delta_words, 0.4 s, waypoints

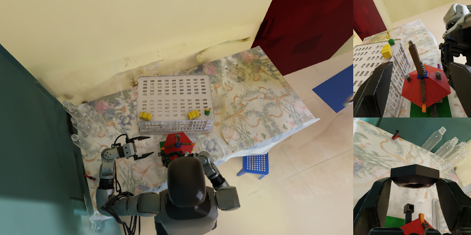R -41 958 230, -95 31 1, -16 -51 85, 46. L -113 855 273, 94 16 29, 23 29 -93, 60. Camera 1163, 0 90 43, 100 0 0

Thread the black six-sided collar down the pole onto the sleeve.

R right 6 up 30 away 7 tipaway 16 ccw 9 tipright 6 close 46 L up 1 tipaway 0 open 1
